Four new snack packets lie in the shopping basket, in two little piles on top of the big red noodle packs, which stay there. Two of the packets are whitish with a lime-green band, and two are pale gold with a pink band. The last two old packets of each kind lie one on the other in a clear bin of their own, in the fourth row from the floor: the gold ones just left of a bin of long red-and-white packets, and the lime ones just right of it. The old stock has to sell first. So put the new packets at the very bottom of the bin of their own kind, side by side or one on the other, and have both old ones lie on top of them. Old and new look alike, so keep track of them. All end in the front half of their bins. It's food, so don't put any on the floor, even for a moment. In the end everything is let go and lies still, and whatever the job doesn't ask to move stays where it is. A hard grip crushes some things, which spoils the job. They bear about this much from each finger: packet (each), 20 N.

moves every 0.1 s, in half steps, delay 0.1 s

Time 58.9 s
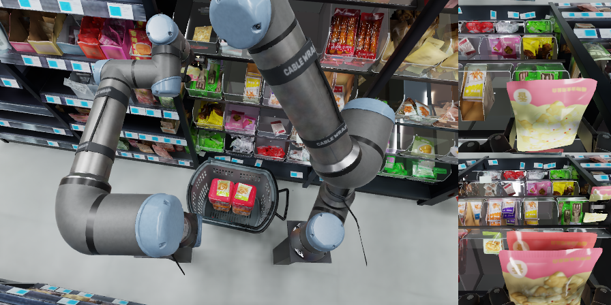C562 R506603410509585552401500517073 L463669435509586551401500517072

L510400612512500499500
L516406617512500499500
L519410615512500499500
L517436586509500498500
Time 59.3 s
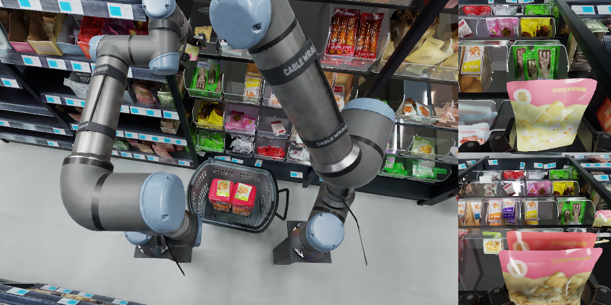C562 R506603410509585552401500517073 L464657448509583555401500517072

L512458557506500498500
L508478532
L505490516
L503496508
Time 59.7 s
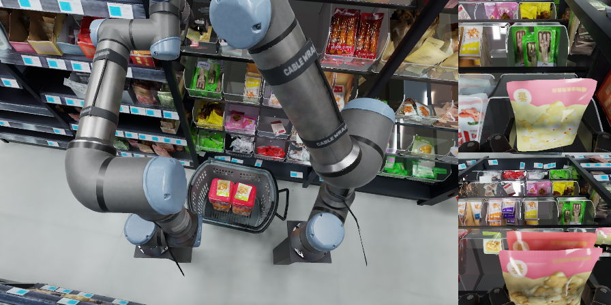C562 R506603410509585552401500517073 L465650456510582557401500517072

L504500505
L502500503
hold
hold
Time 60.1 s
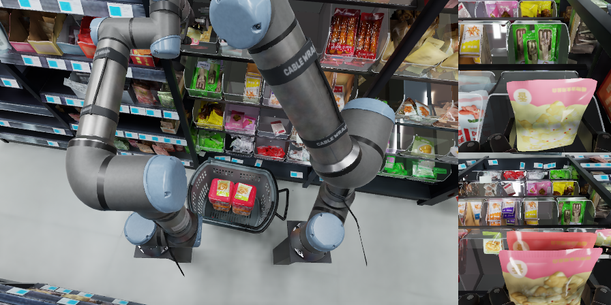C562 R506603410509585552401500517073 L465650457510581557401500517072

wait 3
L503502510
L506502521
L510502533
L512500541
L515500544
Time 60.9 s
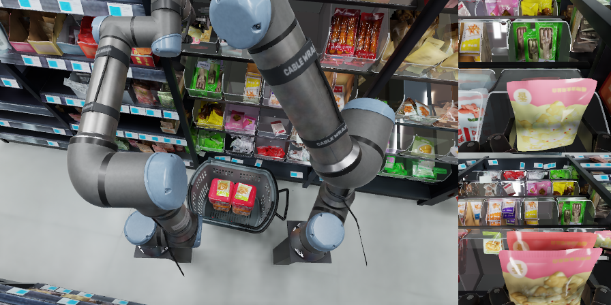C562 R506603410509585552401500517073 L466650459510581557401501517072

L514500547503500500500
L514502547
L515502544
L512506544506500501500
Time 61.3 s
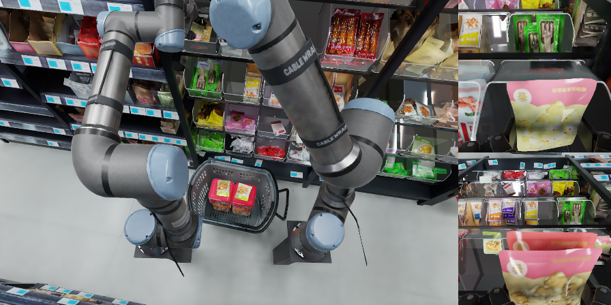C562 R506603410509585552401500517073 L468650464510581557401500517072

L509510544506500501500
L509514544507500499500
L508518545509500498500
L508520545512500499500
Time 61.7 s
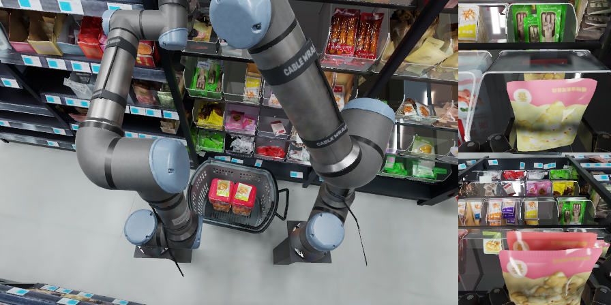C562 R506603410509585552401500517073 L470652470510580559401500517072

L508522545512500499500
L508524545512500499500
L508524545510500497500
L506520536507500499500
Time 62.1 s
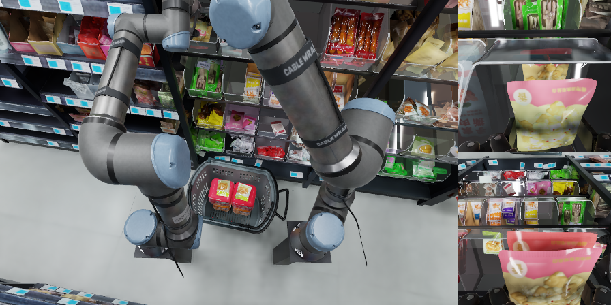C562 R506603410509585552401500517073 L471654475511577563401500517072

L505526526
L502534519
L501542514
L501546512
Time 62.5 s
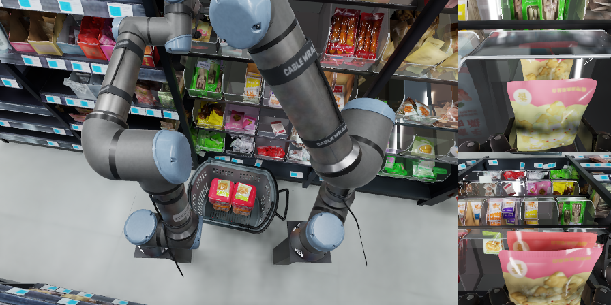C562 R506603410509585552401500517073 L471656479511575565401500517072

L501550512
L501550512
L501550512
L500550510
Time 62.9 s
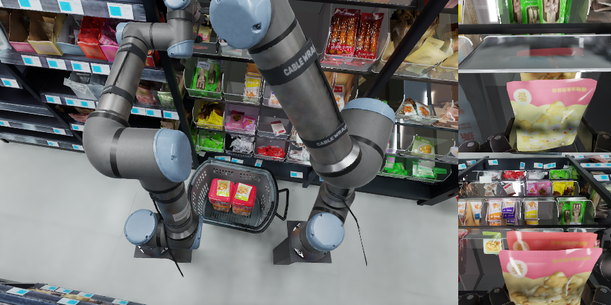C562 R506603410509585552401500517073 L472662480511575565401500517072

L501538507
L499526506
L500516503
L500510503
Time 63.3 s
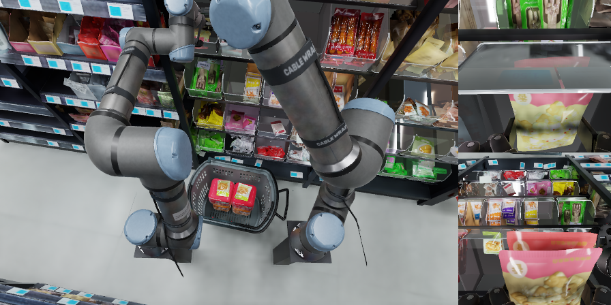C562 R506603410509585552401500517073 L472666481511575565401500517072

L498506501500500500510
L498504501500500500510
L500504500500500500510
L500502500500500500510
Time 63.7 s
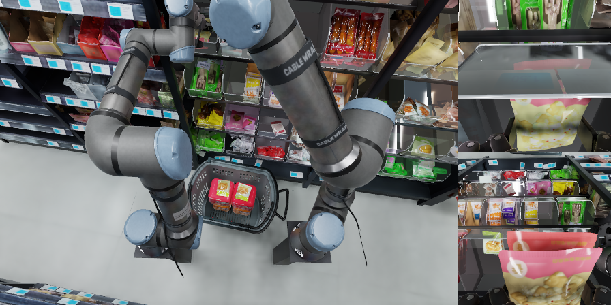C562 R506603410509585552401500517073 L472667481511575565401500517072

L498476494
L497452487
L495426471
L492404458
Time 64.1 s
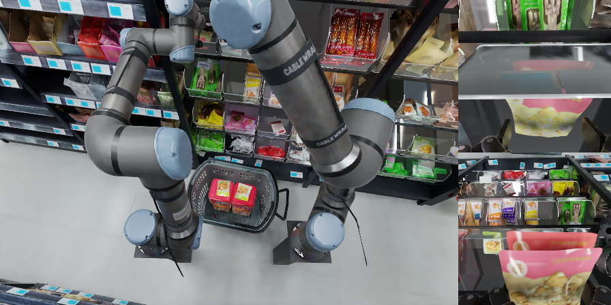C562 R506603410509585552401500517073 L472666481511576564401500517082

L485394423
L480390394
L477388368502500499505
L480414391502500499505
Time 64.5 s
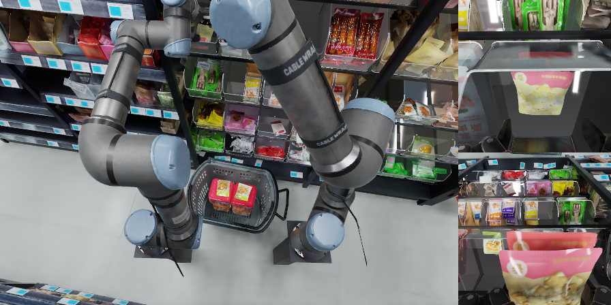C562 R506603410509585552401500517073 L470654473511575565401500517082

L479416379500500500505
L478414372500500500505
L474406357
L475408359
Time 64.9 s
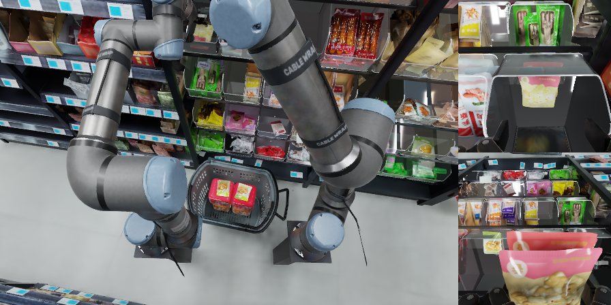C562 R506603410509585552401500517073 L468644459511575565401500517088

L477414368
L483438404
L489460435
L493476462
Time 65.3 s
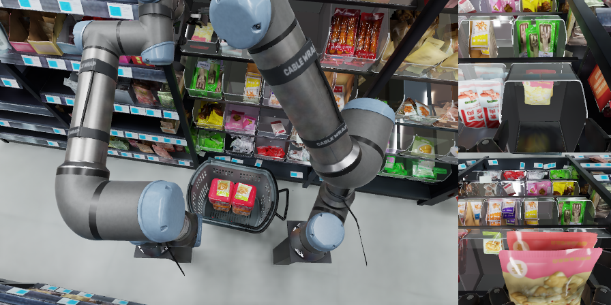C562 R506603410509585552401500517073 L465634444511575565401500517088

L497488480
L497492490
L498496494
L499496496
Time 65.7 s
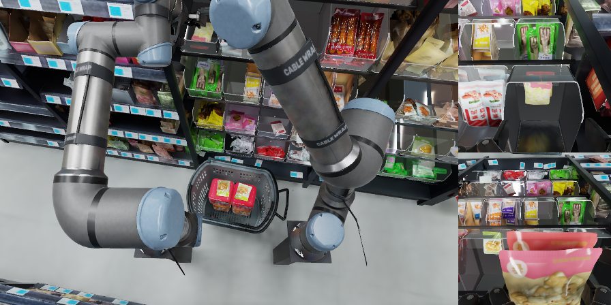C562 R506603410509585552401500517073 L465632440511575565401500517088

hold
hold
hold
hold
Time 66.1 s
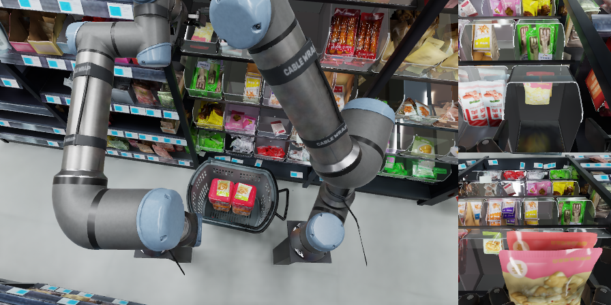C562 R506603410509585552401500517073 L464632440511575565401500517088

hold
L502508503
L509534508
L518574514497500500500
L531626516494500499500
L545680515492500499500
L556728507489500499500
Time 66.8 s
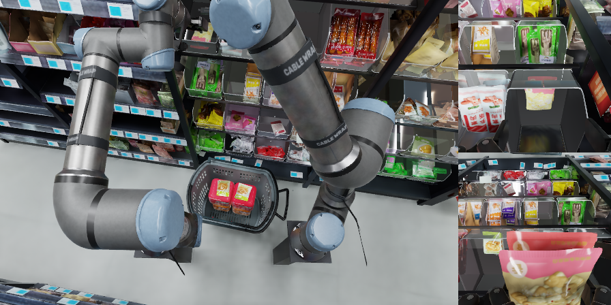C562 R506603410509585552401500517073 L466639441511576564401500517088

L565772489486500498500
L553720483487500500500
L556744461487500500500
L556766435487500503500
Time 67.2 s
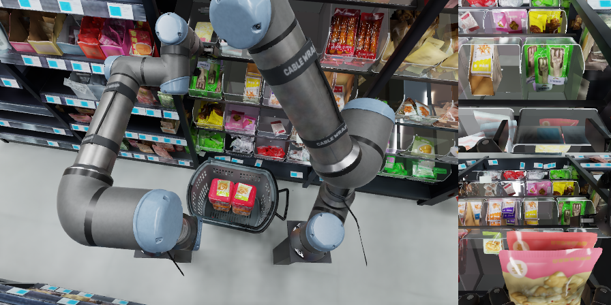C562 R506603410509585552401500517073 L473667441512579560401502517088

L545716441488500501500
L547742414488500501500
L543758384488500501500
L533706400491500502500
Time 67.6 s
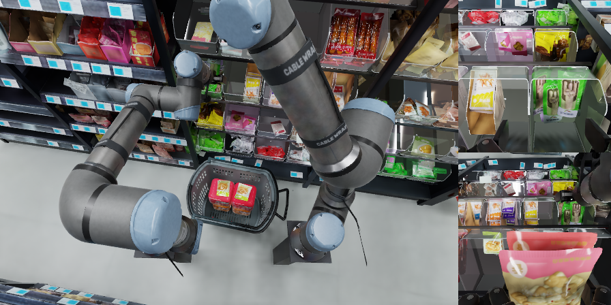C562 R506603410509585552401500517073 L479695434511582557401502517088

L530722370490500503500
L522724345488500504500
L515678371490500503500
L508682349490500503500
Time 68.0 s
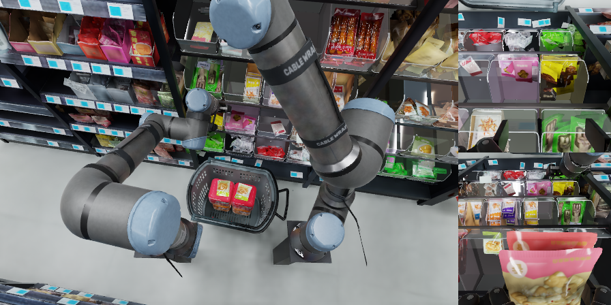C562 R506603410509585552401500517073 L483722419510584553401502517088

L499672338490500503500
L492668325491500505500
L488652326492500503500
L485624346492500503500
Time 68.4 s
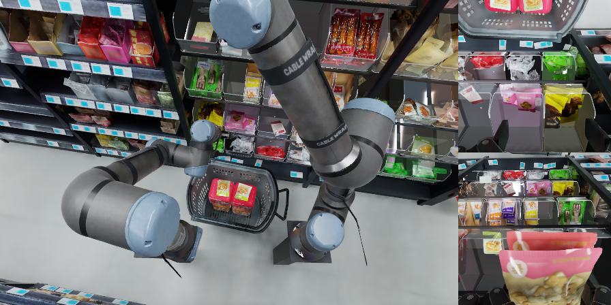C562 R506603410509585552401500517073 L483741404509586550401501517087

L485590382
L488556420
L493532452
L496518475
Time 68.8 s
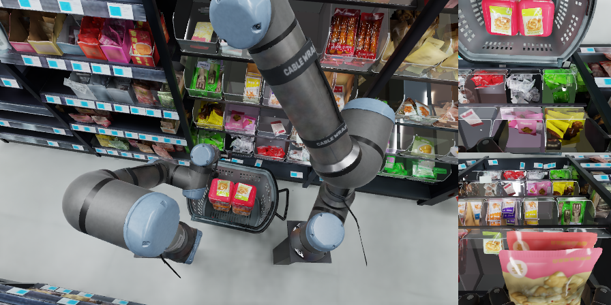C562 R506603410509585552401500517073 L482755386508588547401500517087

L497510487
L499506493
L499504496
hold
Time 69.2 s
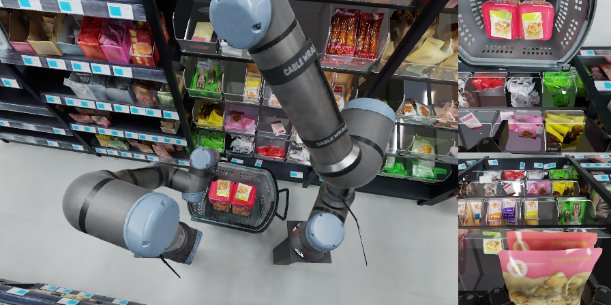C562 R506603410509585552401500517073 L481757384508588547401500517087

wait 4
R487508510
R455528540
R411562581503500500500
R365606629
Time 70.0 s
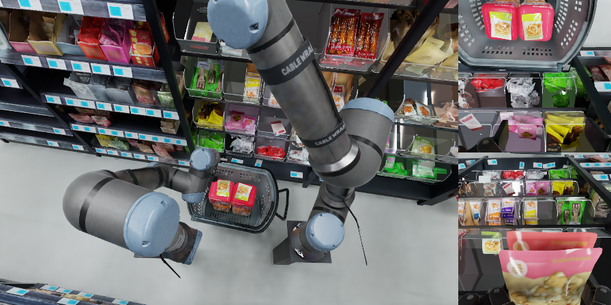C562 R505603411509585552401500517073 L481757383508588547401500517087

R332648671507500499500
R362628645
R357656661507500499500
R363676669507500499500
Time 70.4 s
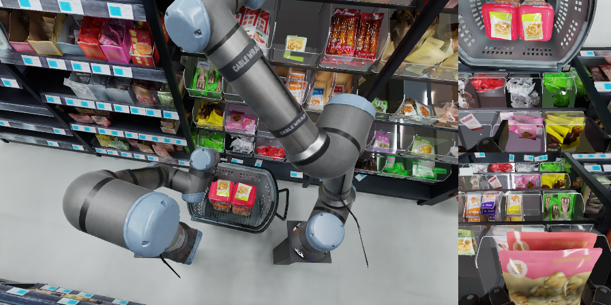C562 R487618428509584554401500517073 L481757383508588547401500517087

R395644634
R400656638506500498500
R417650624
R435628605
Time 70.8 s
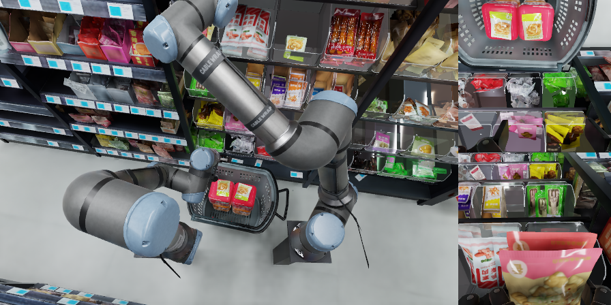C562 R474634444509583556401499517073 L481757383508588547401500517087

R454594574
R473560547
R487534526
R494518512
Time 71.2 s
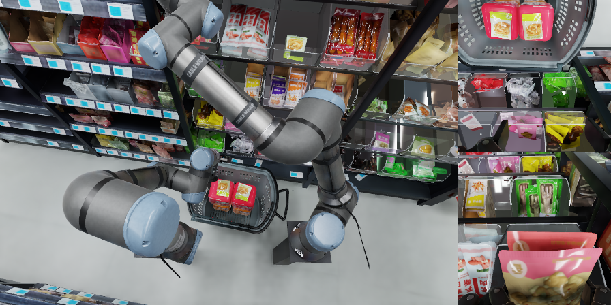C562 R466648455509582557401500517073 L481757383508588547401500517087

R498510507
R500506503
hold
hold
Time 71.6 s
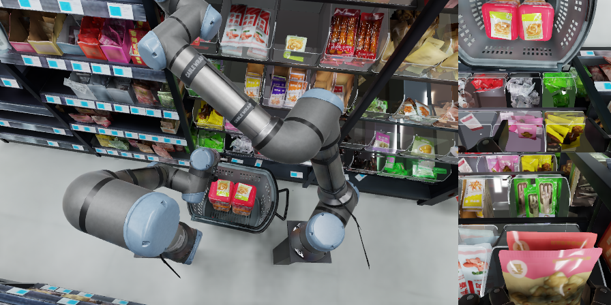C562 R465650457510582557401500517073 L481757383508588547401500517087

hold
hold
hold
hold
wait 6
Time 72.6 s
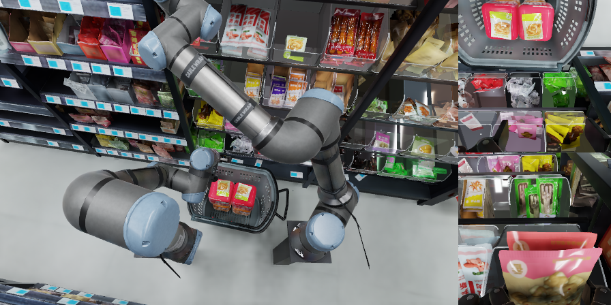C562 R466650457510582557401500517073 L481757383508588547401500517087

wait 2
R503502513
R506502523
R507504535503500500500
R509510544
R512512547
R514512550
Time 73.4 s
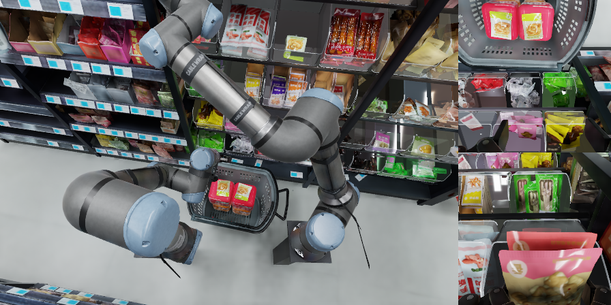C562 R466650460509581557401500517073 L481757383508588547401500517087

R514512550
R513512551
R508512539
R508516539503500498500
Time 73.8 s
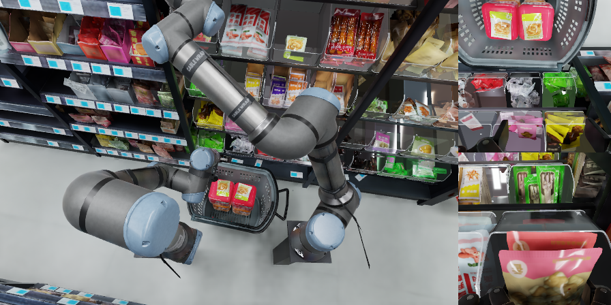C562 R468651465509581558401500517073 L481757383508588547401500517087

R507520538506500498500
R508522542508500497500
R508528545509500498500
R509530547509500498500
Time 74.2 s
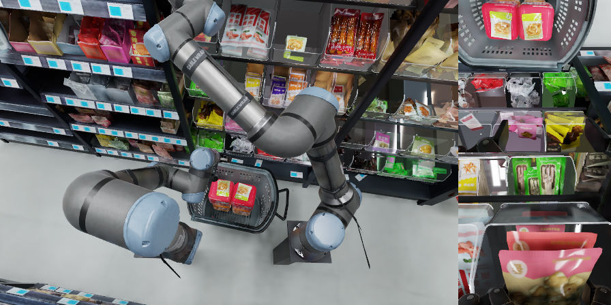C562 R469652470510580560401500517073 L481757383508588547401500517087

R509530547509500498500
R509530547510500497500
R507532548510500497500
R507526538508500497500
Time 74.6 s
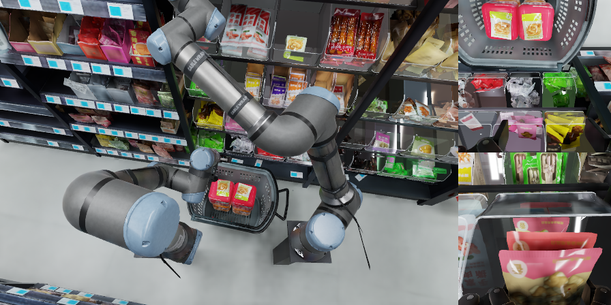C562 R470654475510577563401499517073 L481757383508588547401500517087

R505532532
R504538528
R504544525
R504548525
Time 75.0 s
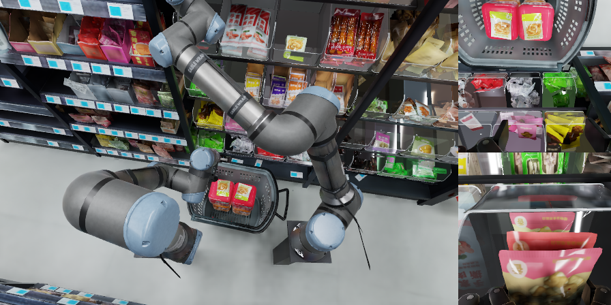C562 R470656479510575565401499516073 L481757383508588547401500517087

R504550525
R503540520
R501530514
R500522510
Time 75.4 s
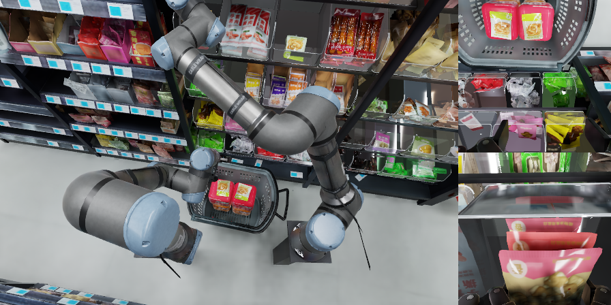C562 R471661481511575565401500517073 L481757383508588547401500517087

R501516507
R501512504499500498509
R501512504499500498509
R501510502499500498509
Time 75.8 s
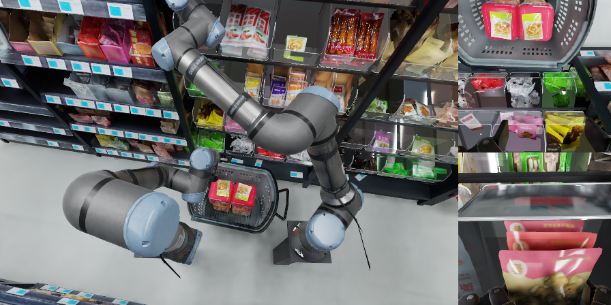C562 R471662482511575565401500517073 L481757383508588547401500517087

R501508502500500500509
R499486488
R496464475
R490440449
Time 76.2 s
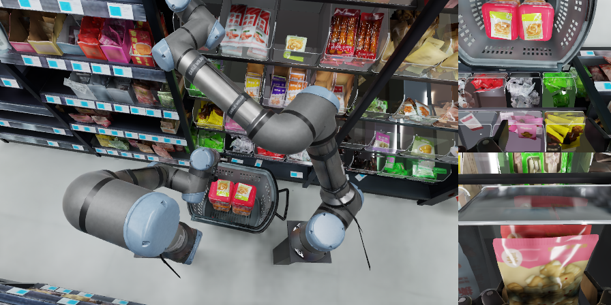C562 R471664482511575565401500517082 L481757383508588547401500517087

R487420426
R483404398
R480398378
R478394362501500502506
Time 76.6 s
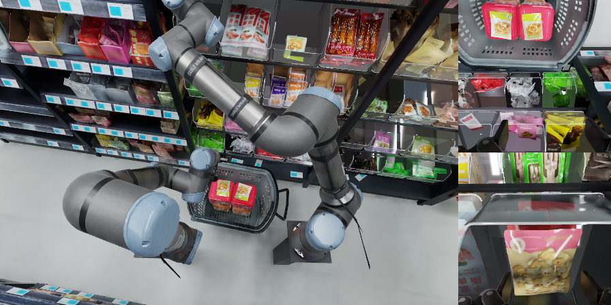C562 R470657475511575565401500517082 L481757383508588547401500517087

R477394355500500500506
R483416386500500500506
R484416383500500500506
R483414381
